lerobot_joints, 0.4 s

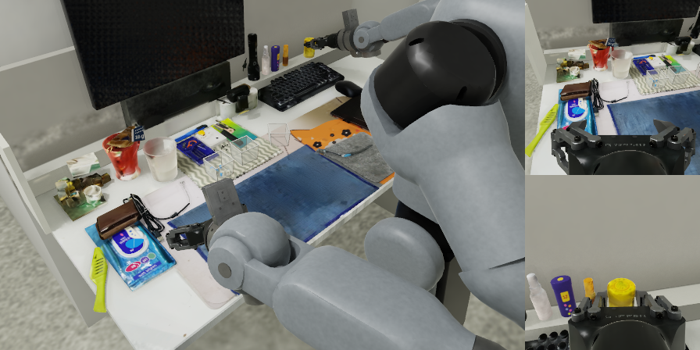R joints 4 39 -77 57 103 11 12, 766 -512 152, 91 -15 -38, -17 -98 -2, 41. L joints 128 -72 -74 -136 -29 31 32, 300 333 188, 78 -24 -57, -27 -96 3, 102. Camera -167 614 750, 55 -53 -65, -69 -73 0
{"right_j1.pos": 4.2, "right_j2.pos": 39.1, "right_j3.pos": -76.7, "right_j4.pos": 57.3, "right_j5.pos": 102.6, "right_j6.pos": 11.2, "right_j7.pos": 11.9, "right_grip.pos": 41, "left_j1.pos": 128.3, "left_j2.pos": -71.9, "left_j3.pos": -73.7, "left_j4.pos": -136.0, "left_j5.pos": -28.7, "left_j6.pos": 30.7, "left_j7.pos": 31.7, "left_grip.pos": 100}

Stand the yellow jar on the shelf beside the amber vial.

{"right_j1.pos": 3.9, "right_j2.pos": 40.8, "right_j3.pos": -76.6, "right_j4.pos": 54.2, "right_j5.pos": 103.1, "right_j6.pos": 11.0, "right_j7.pos": 10.2, "right_grip.pos": 0, "left_j1.pos": 128.3, "left_j2.pos": -71.9, "left_j3.pos": -73.7, "left_j4.pos": -136.0, "left_j5.pos": -28.7, "left_j6.pos": 30.7, "left_j7.pos": 31.7, "left_grip.pos": 100}
